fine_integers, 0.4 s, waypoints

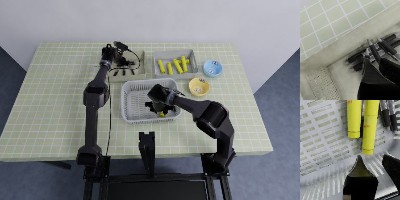R 250 -29 62, 2 -15 -99, -26 -96 14, 39. L 614 213 53, 51 -8 -86, -45 -87 -19, 21. Camera -138 14 894, 48 2 -87, 0 -100 -2
25010,-2930,6169,29700,-3927,610,3945,61403,21323,5284,-28722,7661,-8209,2126

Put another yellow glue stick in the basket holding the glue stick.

24989,-3591,2397,28942,-3603,-317,4042,60663,21330,7301,-29132,6970,-7998,2168
